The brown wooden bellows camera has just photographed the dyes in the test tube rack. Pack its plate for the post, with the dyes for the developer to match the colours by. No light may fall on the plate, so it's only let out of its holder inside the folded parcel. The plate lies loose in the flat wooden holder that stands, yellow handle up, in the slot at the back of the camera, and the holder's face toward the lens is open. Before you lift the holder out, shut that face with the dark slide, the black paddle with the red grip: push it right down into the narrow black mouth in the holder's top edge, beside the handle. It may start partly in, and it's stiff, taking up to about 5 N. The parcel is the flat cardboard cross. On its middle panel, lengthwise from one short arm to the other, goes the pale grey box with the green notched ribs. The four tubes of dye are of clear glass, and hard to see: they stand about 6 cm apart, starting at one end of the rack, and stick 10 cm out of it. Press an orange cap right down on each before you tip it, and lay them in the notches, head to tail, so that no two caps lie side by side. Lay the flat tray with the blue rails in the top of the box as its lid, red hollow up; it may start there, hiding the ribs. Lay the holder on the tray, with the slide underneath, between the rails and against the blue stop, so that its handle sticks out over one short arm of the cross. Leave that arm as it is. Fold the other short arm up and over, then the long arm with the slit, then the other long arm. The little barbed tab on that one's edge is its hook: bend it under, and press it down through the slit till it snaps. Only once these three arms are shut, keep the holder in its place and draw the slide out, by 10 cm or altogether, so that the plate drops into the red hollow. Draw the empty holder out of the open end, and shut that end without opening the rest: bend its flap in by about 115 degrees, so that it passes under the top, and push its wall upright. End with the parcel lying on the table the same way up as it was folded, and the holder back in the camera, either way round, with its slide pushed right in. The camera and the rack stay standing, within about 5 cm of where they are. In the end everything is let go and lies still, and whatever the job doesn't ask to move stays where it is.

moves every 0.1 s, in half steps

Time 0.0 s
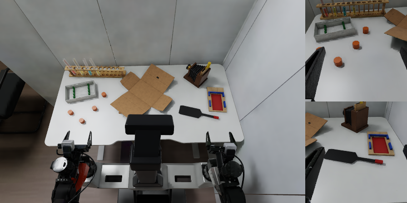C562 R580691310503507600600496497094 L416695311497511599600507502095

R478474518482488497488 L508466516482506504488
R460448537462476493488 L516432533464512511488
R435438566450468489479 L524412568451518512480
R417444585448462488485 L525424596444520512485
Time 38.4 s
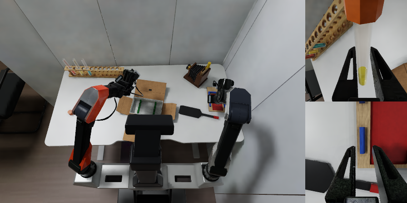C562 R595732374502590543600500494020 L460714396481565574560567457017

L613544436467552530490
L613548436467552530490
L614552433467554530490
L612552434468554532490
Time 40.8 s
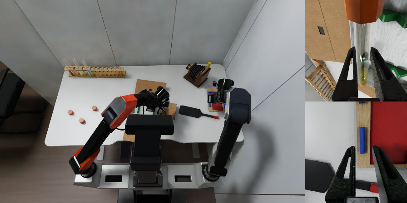C562 R595732374502590543600500494020 L499735373494586551486550415017

L487524506
L489524505
L490526504
L491528501
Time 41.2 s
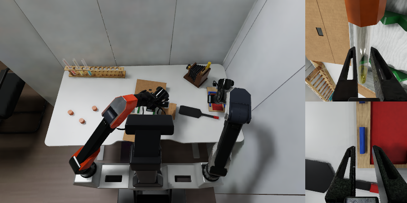C562 R595732374502590543600500494020 L499736374494585552487551415017

L492530498
L491532496
L491532496497500507490
L490530495497500507490
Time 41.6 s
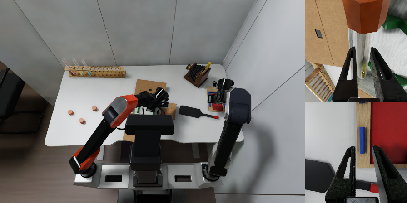C562 R595732374502590543600500494020 L499738375495585553488552416017

L490528492496500505490
L490528492494500506490
L490528492494500506490
L490528492494500506490
L490526492494500506490
L490526492494500506490
L490528492494500506490
L490528492494500506490
L490526492494500506490
L490526492494500506514
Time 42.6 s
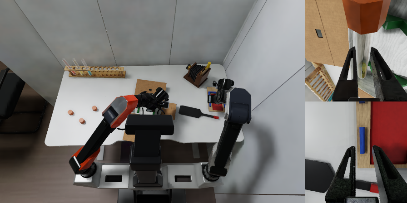C562 R595732374502590543600500494020 L499738375494584554488553416017

L492526491494502506507
L491524494494500506500
L497504499
L503490505
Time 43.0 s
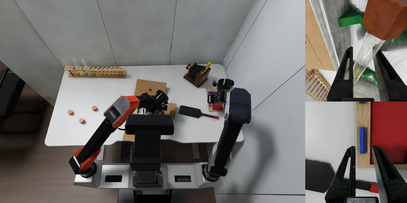C562 R595732374502590543600500494020 L497744372491586550484548414024

L504486507
L503488505
L502456499
L501420494
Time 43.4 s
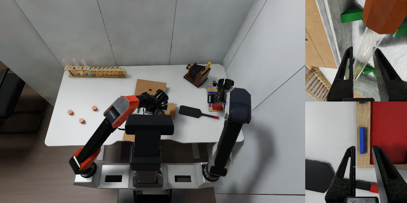C562 R595732374502590543600500494020 L496740372490587549485547413024

L480400491510482489500
L459400488516466480500
L430432483518454479500
L417458484520446476500
